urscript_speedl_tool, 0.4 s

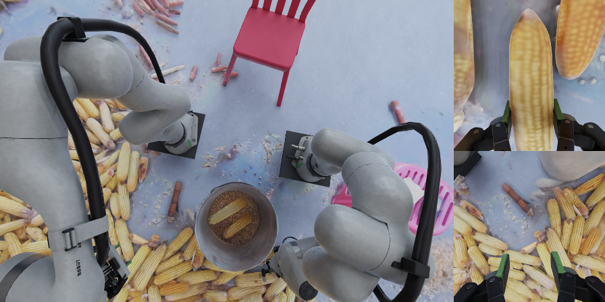R -317 685 -179, 14 97 22, 60 9 -79, 58. L 241 1116 -290, -9 99 5, -21 -7 98, 52. Camera 1145, 0 98 20, 100 0 0

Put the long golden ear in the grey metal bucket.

speedl(in_tool([0.000, 0.000, 0.000, 0.00, 0.00, -0.01]), a=5) # right
rq_move(91) # right
speedl(in_tool([0.007, 0.003, -0.081, -0.04, -0.02, -0.02]), a=5) # left
rq_move(222) # left
